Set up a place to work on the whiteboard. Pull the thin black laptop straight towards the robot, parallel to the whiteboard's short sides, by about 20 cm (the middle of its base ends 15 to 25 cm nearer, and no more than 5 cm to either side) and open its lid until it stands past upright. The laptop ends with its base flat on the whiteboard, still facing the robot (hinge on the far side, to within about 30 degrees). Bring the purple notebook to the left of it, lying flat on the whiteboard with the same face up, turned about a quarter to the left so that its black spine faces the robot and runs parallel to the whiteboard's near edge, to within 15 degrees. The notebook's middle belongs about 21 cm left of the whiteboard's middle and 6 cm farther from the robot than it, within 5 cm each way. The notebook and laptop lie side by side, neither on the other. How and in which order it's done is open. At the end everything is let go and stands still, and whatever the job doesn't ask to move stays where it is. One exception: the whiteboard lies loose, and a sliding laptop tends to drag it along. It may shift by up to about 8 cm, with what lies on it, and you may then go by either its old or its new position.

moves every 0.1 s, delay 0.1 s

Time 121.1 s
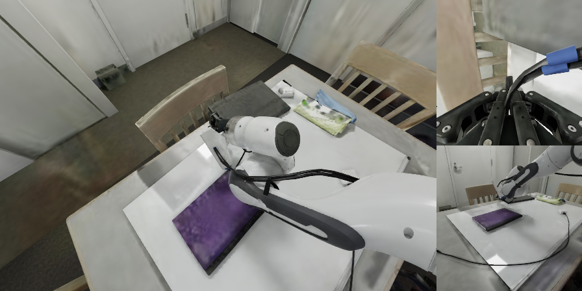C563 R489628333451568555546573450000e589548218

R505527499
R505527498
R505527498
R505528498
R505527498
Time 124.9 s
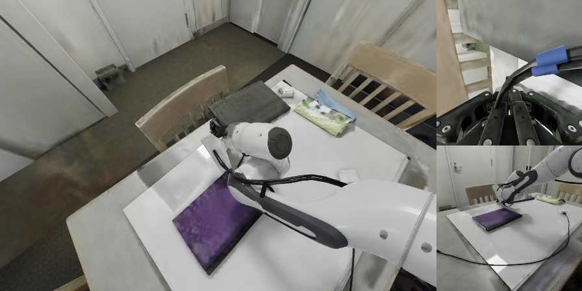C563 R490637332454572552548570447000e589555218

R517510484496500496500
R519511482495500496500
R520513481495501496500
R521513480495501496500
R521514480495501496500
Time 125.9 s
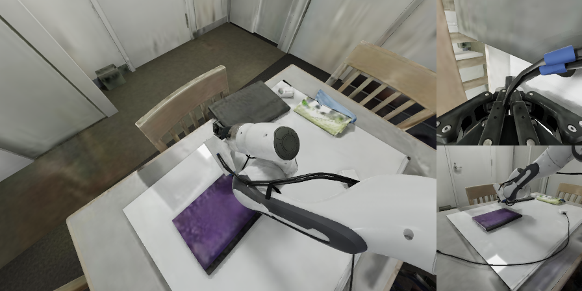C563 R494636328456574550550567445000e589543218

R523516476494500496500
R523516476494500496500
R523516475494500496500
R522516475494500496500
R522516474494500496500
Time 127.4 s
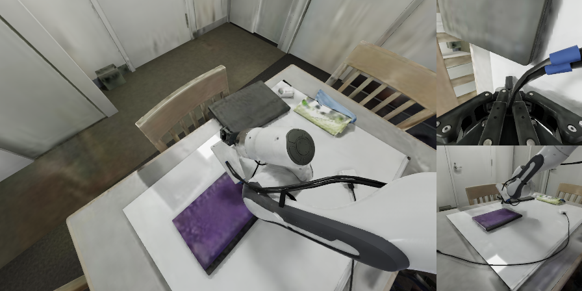C563 R501636320460579546553561441000e589530218

R514499483495500497500
R512490486496500497500
R514474483497501498500
R517459480
R517465479
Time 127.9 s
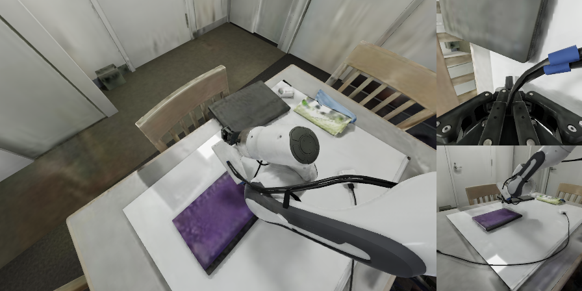C563 R502631319460580545553560441000e590525217

R516476479
R515490480497500498500
R513500481497500498500
R512503484
R510503486
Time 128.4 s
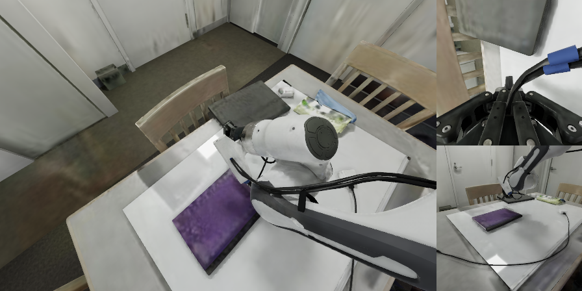C563 R504625317461580545553560440000e591518216

R509500487
R508499488
R508499488
R508499488
R508499488
R508499488
R508499489
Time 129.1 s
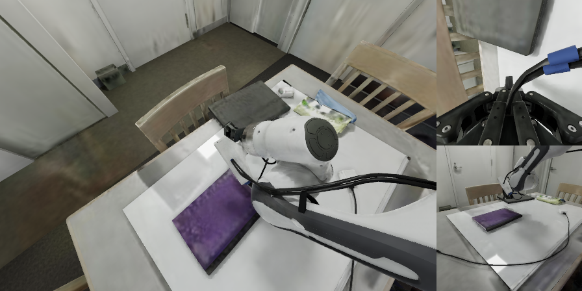C563 R505625317461581545554559440000e592517215

R507501490
R506504492
R504505494
R503506495
R503506496
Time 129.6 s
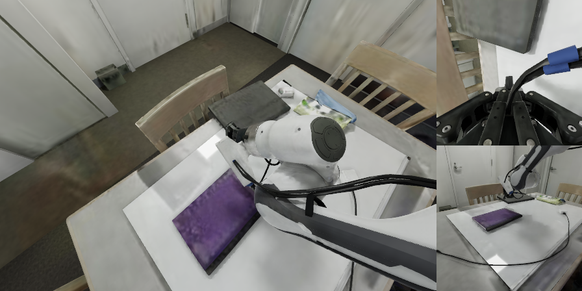C563 R506623315462581544554558439000e592514215

R502506496
R502506496
R502506496
R502506496
R502505497
R501504497
R500502499
R500501499
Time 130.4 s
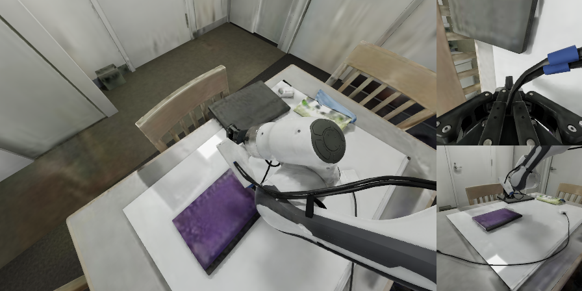C563 R506625314462582543554558439000e592514215

hold
R494502499495503505529
R488503499489507510529
R482505499483510514540
R480506502480511515540
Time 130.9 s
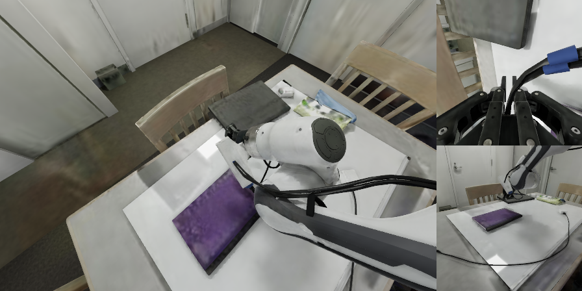C563 R504625312459582539547556432020e594515217

R478507506479511516540
R477510508480512516540
R476512509480512517540
R475513509479513517540
R474513509479513517533
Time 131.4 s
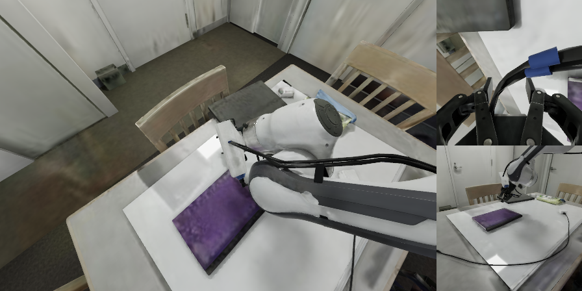C563 R498625311448582525526543414064e600519222

R474511511479513517524
R475510511479513518516
R476510512479513518507
R477510513479513518500
R478510513479514518500
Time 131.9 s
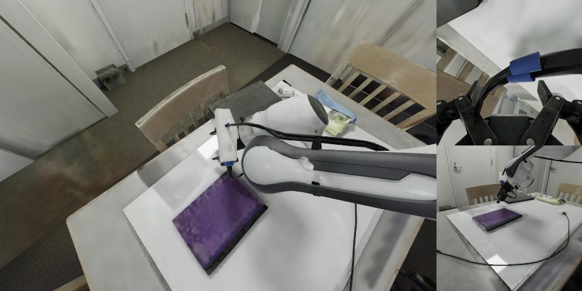C563 R489627310436576513506522403088e602529226

R479510514478514518500
R480511514478514518500
R483513515482512516500
R486515517485511513500
R491519518490508509500
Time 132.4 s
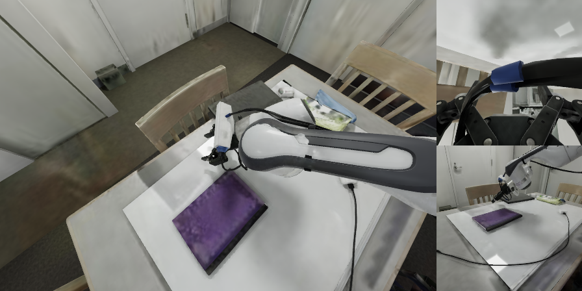C563 R481629309424565505491498400088e602540227

R494521518494506506500
R497518517497504504500
R498517515498504503500
R499516514499503502500
R501513513499503502500
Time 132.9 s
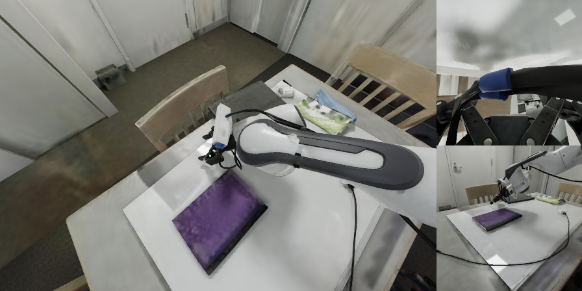C563 R479633311422563505488493401088e599549226

R502514513499502502500
R504515512
R505514512
R505515511
R505516511e489525488
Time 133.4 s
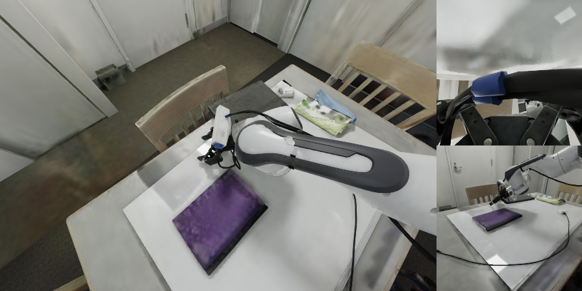C563 R478635312421562504488492401088e597553224

R505514510e490522489
R504511510
R503508509
R504507509
R506508509
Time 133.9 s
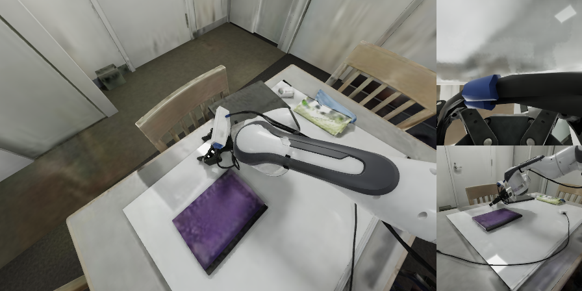C563 R478637312421562505487491401088e595555223

R507509509
R507509509
R507509508
R507508508
R507508508
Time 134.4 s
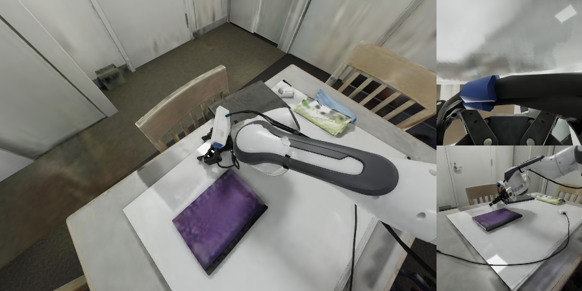C563 R478637312421562505487491401088e595556222

R507508508
R507508508
R507508508
R507508508
R506507508
R505505507
R504505505
R503505504
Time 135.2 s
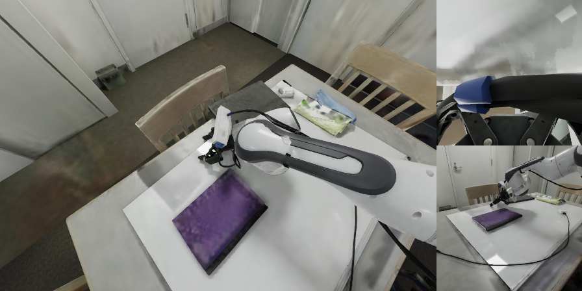C563 R479637313421561505487491401088e595558222

R503505503
R504505503
R504505502
R504505502
R504505502
R504505502
R504505502
R504505502
R504505502
R504507502499501500500
R505510501
R506513499498501499500
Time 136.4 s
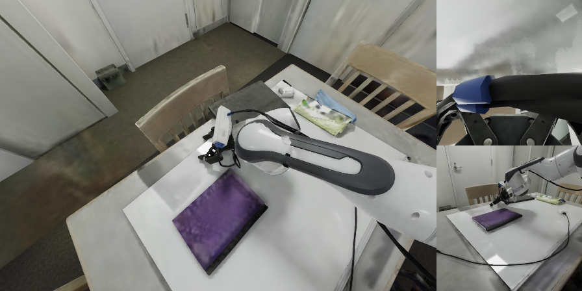C563 R479637314421561505487492401088e595558222

R508515497
R509516495
R511517493498501497500
R513517491498501497500
R515517489498501496500
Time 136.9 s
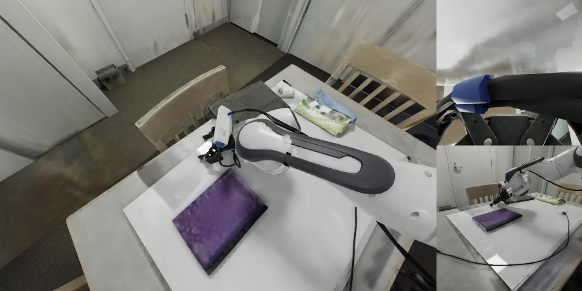C563 R479637314420560505487492401088e595558222

R518517487497500495500
R520517485497500495500
R521517483497500495500
R521517482497500495500
R521517481496500495500e513470511
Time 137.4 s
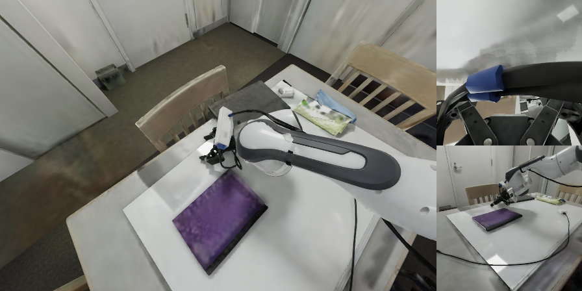C563 R480638313421561506487493401088e597554224

R522517480496500494500e512470510
R523517478496500494500
R524518478496499493500
R525518477496499493500
R526518476496499493500
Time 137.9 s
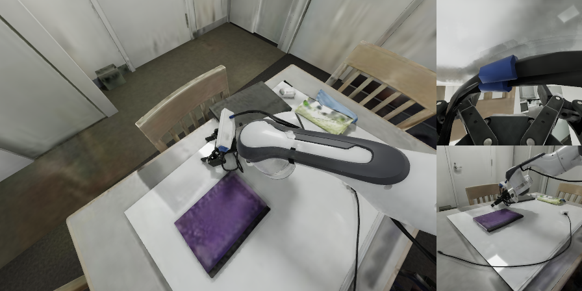C563 R482637311421561506486493401088e598549225

R527518476496499493500
R527518476495499493500
R527519475495500493500
R528519475495500493500
R528519475496500493500
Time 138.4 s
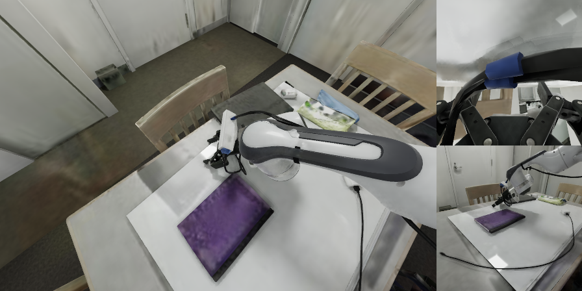C563 R484637309423563506487493401088e600544227

R528519474496500493500
R529519474496500493500
R529519473495499493500
R529519473495499493500
R529520472495500492500
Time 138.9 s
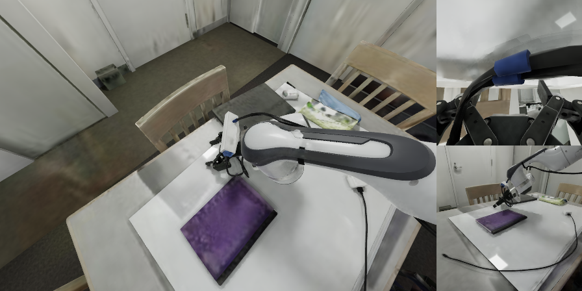C563 R487637307424565506487493401088e602540227

R530520472496500492500
R530520472496500492500
R530520471495500492500
R531520471495500493500
R527514475495500493500
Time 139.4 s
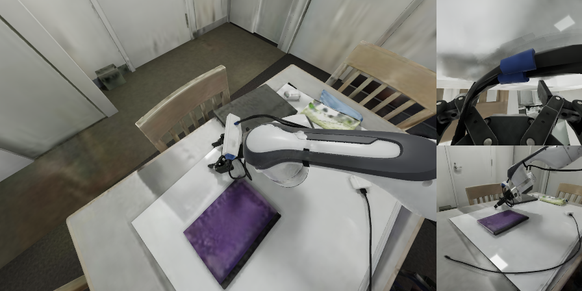C563 R489637305425566506487493401088e603536228

R523508479495500494500
R520498481495500494500
R518488483496500494500
R520472481496500495500
R522456479496500495500
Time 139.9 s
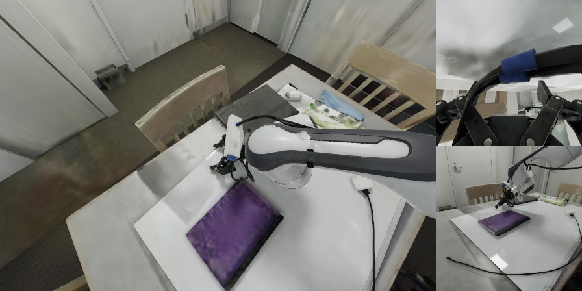C563 R491636303427568505487493401088e604531228

R533457488503498492500
R543463497511496489500
R538475497510496490500
R542483499514494488500
R544487502518493486500
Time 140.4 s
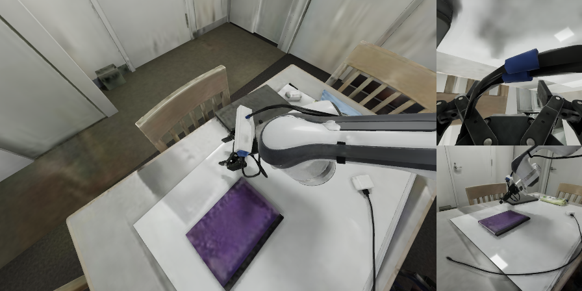C563 R501627305432573508489501401088e608520227

R536488500516493488500
R538486502517493488500
R541484505519492487500
R534484502516493489500
R535484502516493489500
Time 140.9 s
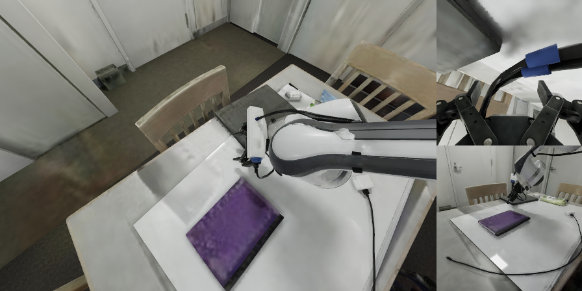C563 R513627311441578520496522402088e610514226

R533484502516492489500
R533484502516492489500
R525485498512494492500
R521484497511494493500
R519484496510495493500
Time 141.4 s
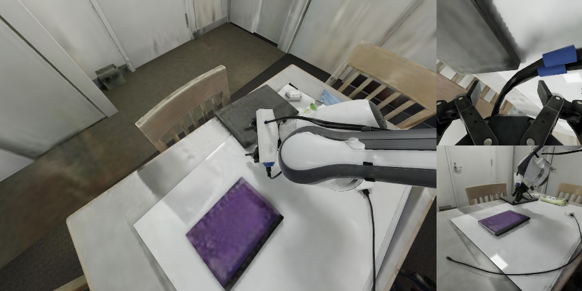C563 R523627315447580529504536407088e611511225

R518484496510495493500
R516485496509495494500
R513485495508495495500
R512485495507495495500
R512485495507496495500
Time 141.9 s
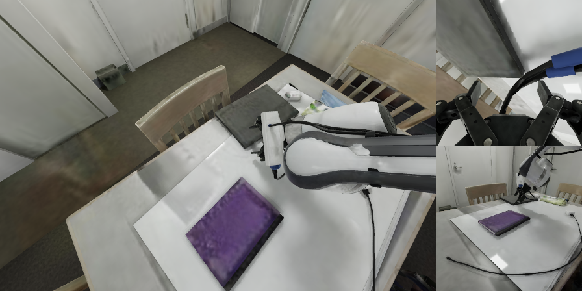C563 R527626317450580533508543410088e612509224

R512485495507496495500
R510485494507496496500
R506485492505496497500
R504485491504497498500
R503485491503497498500
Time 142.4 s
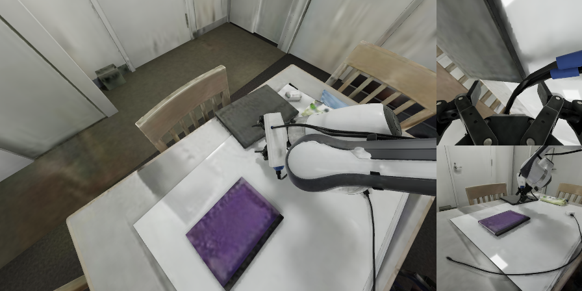C563 R530626318452580536511546412088e612508224

R503485492503497498500
R502485492503497498500
R502486491503497498500
R502486491503497498500
R502486491503497498500
R502486491503497498500
R502486491503497499500
R502489491502498499500
R502493491
R501497492
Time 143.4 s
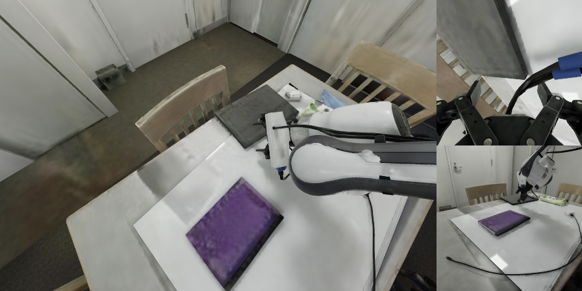C563 R530622318453580537513548413088e613507223

R501499492
R501500493
R501500493
R500500494
R500500494
R500499494
R500499494
R500499494
R500500494
R500500494
R500499495
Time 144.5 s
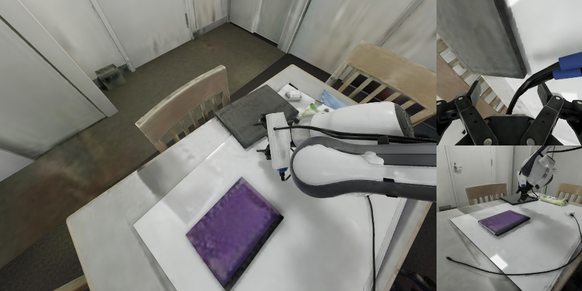C563 R531623317453580537514548414088e613506223

R500499495
R499499496
R499499496
R499499496
R499499496
R499499496
R500499496
R500499497
hold
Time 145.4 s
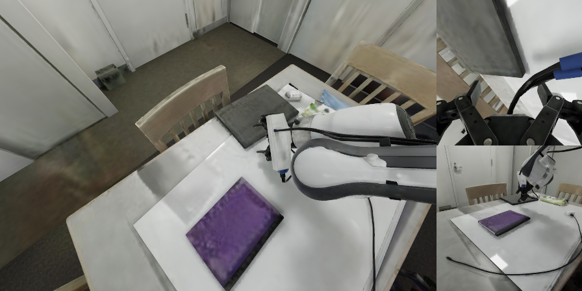C563 R531622316452580537514548414088e614505223

hold
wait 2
R510502509506498497500
R519504519512496493500
R528507526517494490500
R532511530519493488500
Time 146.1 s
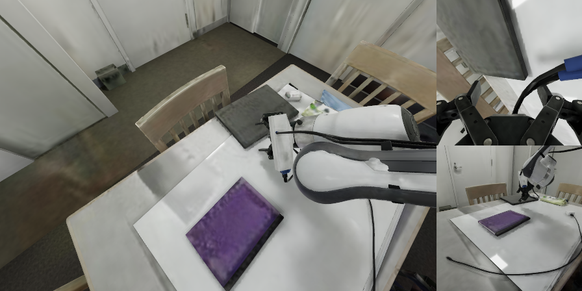C563 R535621319455578543518555418088e615506224

R532514532520492487500
R531515533521491487500
R528515532520491487500
R524514530518492488500
R520513527516493490500
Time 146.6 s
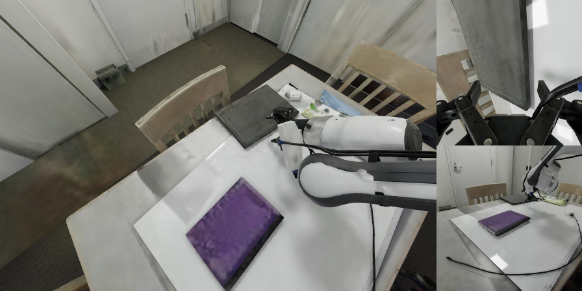C563 R547623329462572557533569435088e616510226

R511510522511495493500
R502512519507496495500
R496514518505497497500
R494513517504498497500
R493513517503498498500
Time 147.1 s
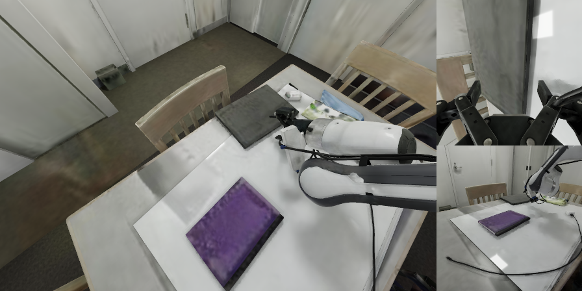C563 R550625332463569561538572442088e616514228

R492512518503499498500
R492511517503499498500
R492510516502498497500
R492510516502498497500
R492510515502498497500
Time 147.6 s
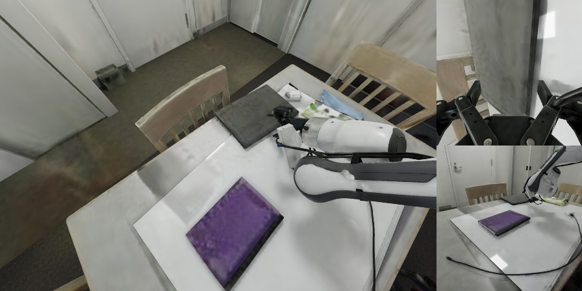C563 R548626335462568563537573443088e615516229

R493510514501498497500
R494511512500498497500
R495511510500499497500
R496510509
R496510508
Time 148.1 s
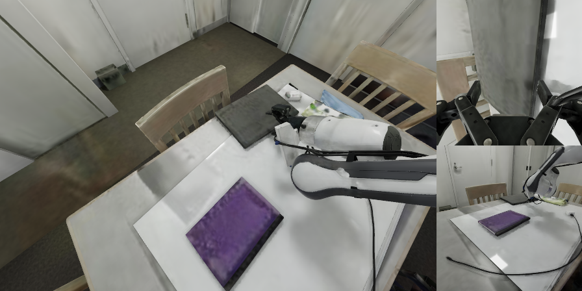C563 R547626337463568563538573444088e614518229

R496510507
R497510507
R497510508
R497510508
R497510508
R497510507
R497510507
R497508507
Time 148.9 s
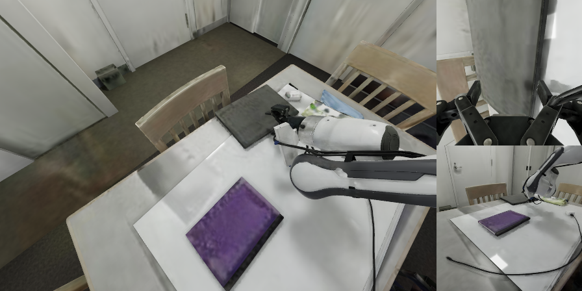C563 R547627337463568563539573444088e613518229

R498506507
R498505507
R498503506
R499503505
R499503504
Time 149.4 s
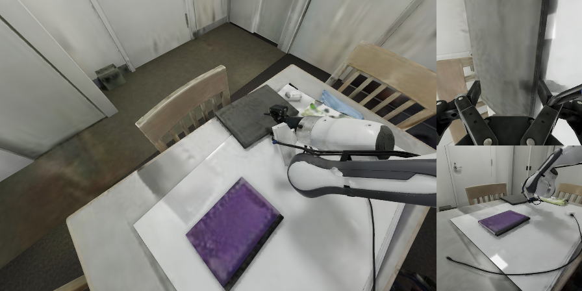C563 R547628338463568563539573444088e612520229

R499503504
R499502503
R499502503
R500502503
R500502504
R500502504
R500502503
R500502503
R500502503
R499502504
R498502506
R497501506
R496502507
R496502508
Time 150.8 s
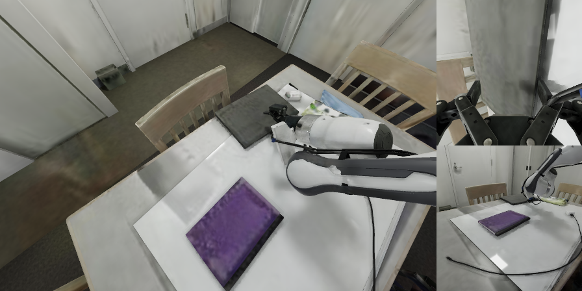C563 R546628339463569563539573444088e612520229

R495502509
R495502509
R494502511
R494502510
R494502510
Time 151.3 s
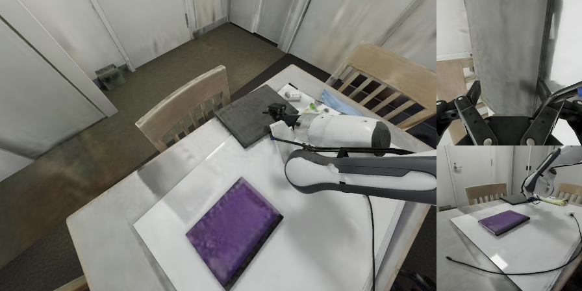C563 R546628339464569562540572443088e611520228

R495502509
R495502509
R495502509
R495502509
R495502509
R495502509
R495502509
R495502509
R495502509
R495502509
R495502509
R497501506
R499501504
R500500501
R502500499
R502500499
R502500499
R502500499
R502500498
R502500499
R502500499
R502500499
R502500499
R502500499
R502500499
R502500499
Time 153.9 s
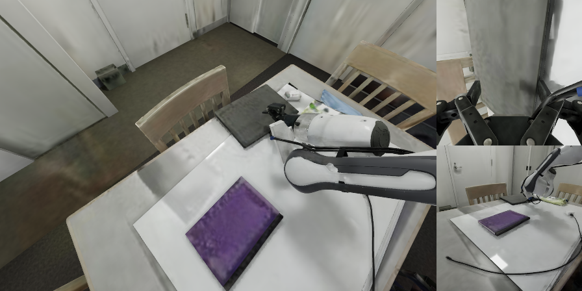C563 R546628340464569562540572444088e611520228

R502500499
hold
hold
hold
hold
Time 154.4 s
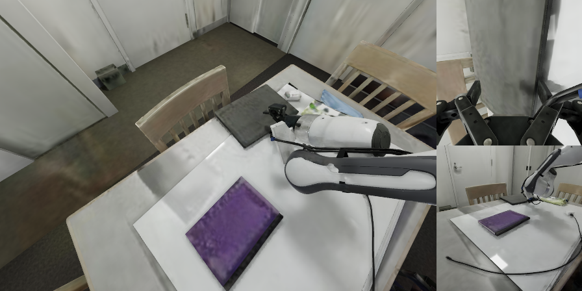C563 R546628339464569563540573444088e611521229

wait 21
R501499498
R501498498
R501499498
R501499499
hold
hold
R500500502
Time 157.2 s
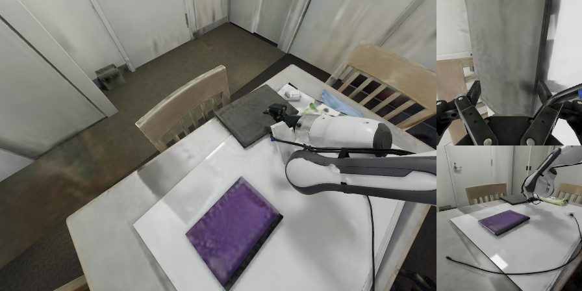C563 R546628339464569563540572444088e611520228

R498500504
R497500506
R496500508
R494500510
R493501511
R493502510
R494504509
R494504509
R494504509
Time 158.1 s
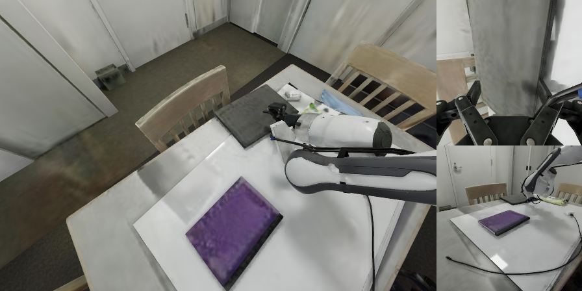C563 R546627340464568563541573445088e611520228

R494503509
R494503509
R494503509
R494502508
R494502508
R494502508
R494502508
R494502508
R494502508
R493501509
R493500510
R492499511
R492497512
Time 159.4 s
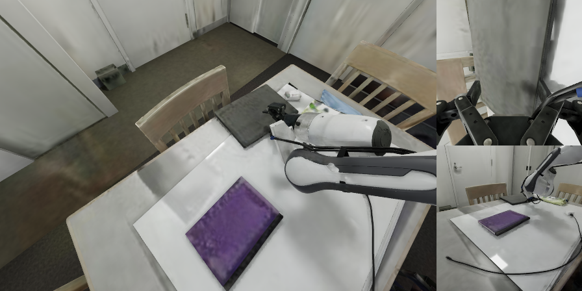C563 R546627340464569562542572444088e610520228

R491494513
R491492513
R491488514501501503500
R490484515501502503500
R489480516501502503500
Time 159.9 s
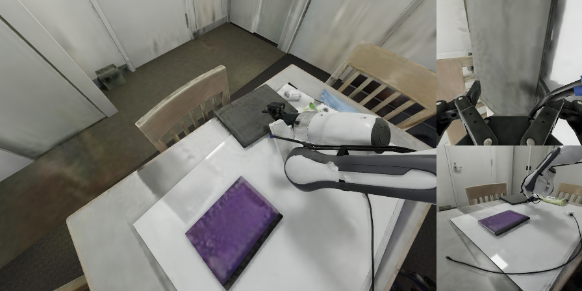C563 R545628340464570561543571444088e610520228

R489476517501502503500
R488472518502502503500
R488471518502502503500
R488470519502502503500
R488468519502502503500
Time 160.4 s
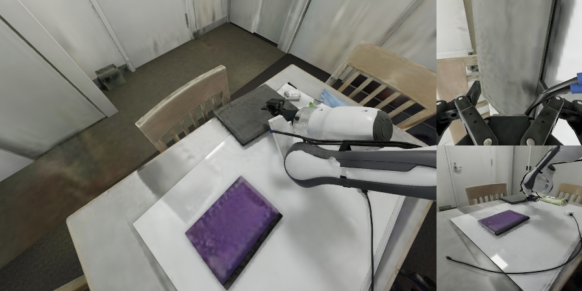C563 R544624342464571561543571444088e609518227

R488466520502502503500
R491473515500502502500
R493478512499502502500
R493480511498502502500
R492478511498502502500
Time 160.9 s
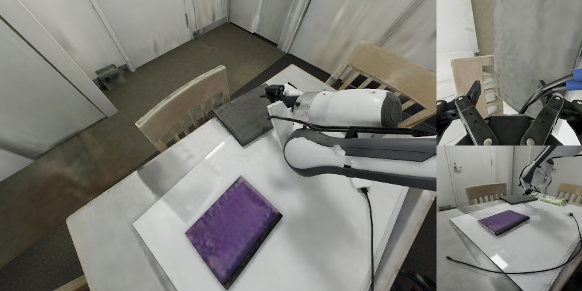C563 R540613347463568563542573446088e607516225

R491475512498502502500
R497479503498502501500
R504485493498502501500
R510507485498502501500
R515525479497502501500
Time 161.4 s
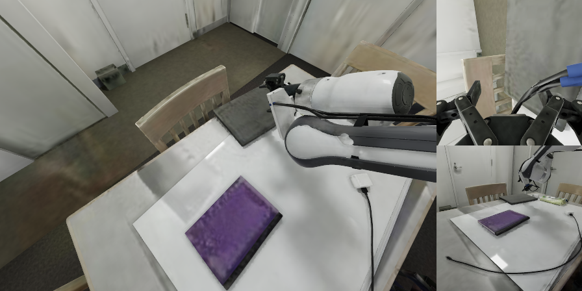C563 R539606349463568563542573446088e607514224

R514526482498502502500
R510532488
R505537494
R502529499
R496528508
